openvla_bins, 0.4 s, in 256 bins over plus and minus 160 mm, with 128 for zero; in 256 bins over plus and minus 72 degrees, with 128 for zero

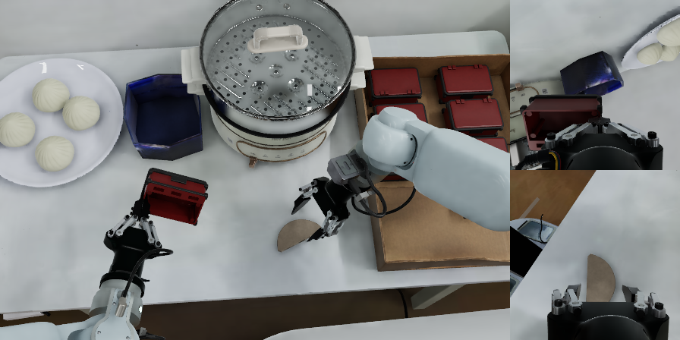R 94 110 1111, -44 55 71, -45 -82 36, 64. L -195 44 988, 6 -75 66, -94 -26 -22, 3. Camera 1094, 0 -39 -92

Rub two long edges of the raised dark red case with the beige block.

124 134 135 128 127 127 179 128 128 128 128 128 128 0
